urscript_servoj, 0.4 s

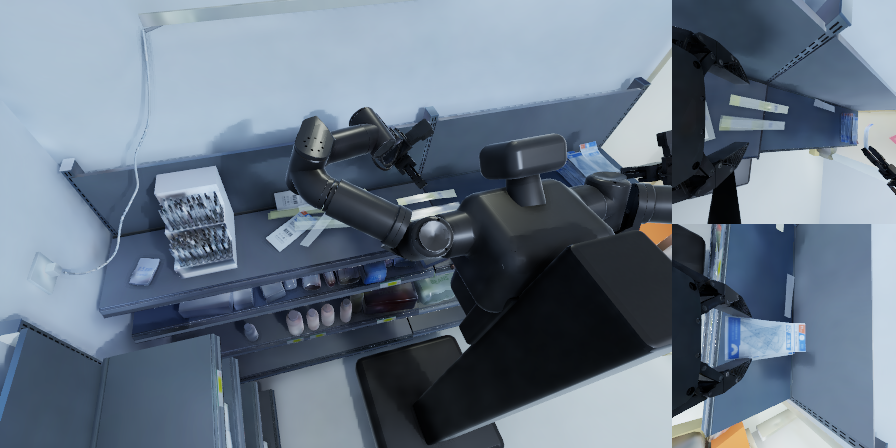R joints 112 -54 -85 -97 -79 9 33, 273 -684 143, 69 4 -72, 5 -100 -1, 76. L joints 55 127 61 -125 84 36 -19, 390 36 182, 10 -60 -80, -99 -13 -2, 103. Camera -367 512 1027, 59 -14 -80, -23 -97 0
servoj([1.9550, -0.9482, -1.4817, -1.6881, -1.3793, 0.1630, 0.5825]) # right
rq_move(66) # right
servoj([0.9683, 2.2140, 1.0566, -2.1835, 1.4675, 0.6240, -0.3310]) # left
rq_move(1) # left

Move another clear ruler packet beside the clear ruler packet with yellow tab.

rq_move(101) # right
servoj([0.9117, 2.0664, 0.9175, -2.2170, 1.3443, 0.5455, -0.4269]) # left
rq_move(0) # left
